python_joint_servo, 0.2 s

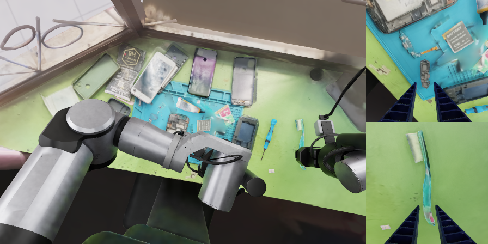R joints -33 -68 48 -100 -66 72 -67, 291 -340 17, 0 0 -100, 26 -97 0, 31. L joints -58 14 -71 -101 49 93 -76, 207 -62 42, 0 -1 -100, 95 -31 1, 33. Camera 283 59 758, -1 0 -100, 30 -95 0
right.servo_j([-0.577, -1.186, 0.842, -1.749, -1.144, 1.259, -1.171])
right.gripper.move(0.031)
left.servo_j([-1.007, 0.245, -1.246, -1.759, 0.855, 1.619, -1.318])
left.gripper.move(0.033)

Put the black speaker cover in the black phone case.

right.gripper.move(0.032)
left.servo_j([-0.987, 0.231, -1.276, -1.702, 0.830, 1.573, -1.296])
